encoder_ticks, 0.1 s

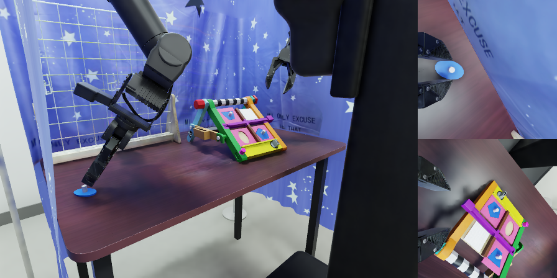R joints -60 -97 77 -140 -3 -7 56, 263 -198 216, 0 42 -91, 71 64 30, 60. L joints 74 149 -1 -132 -132 -64 -24, 250 499 41, 30 51 -81, 86 -51 0, 33. Camera -332 594 281, 76 -59 -27, -61 -79 -1
1369,945,2918,457,2012,1973,2687,60,2885,3739,2036,551,542,1320,1778,33

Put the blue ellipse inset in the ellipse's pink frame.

1369,945,2918,457,2012,1973,2687,61,2890,3741,2034,560,538,1325,1781,33
